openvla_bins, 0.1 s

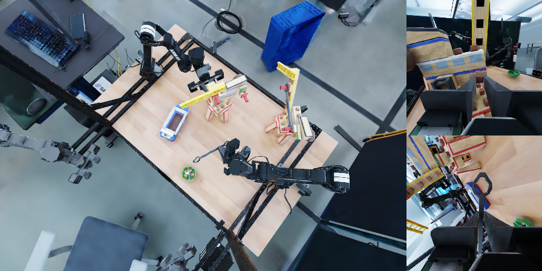R 79 62 941, -61 -49 62, 0 79 62, 8. L 42 -206 997, 38 89 -25, -91 40 6, 13. Camera 1109, 0 -24 -97

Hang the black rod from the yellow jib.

130 108 118 141 117 147 0 127 129 128 127 127 129 0
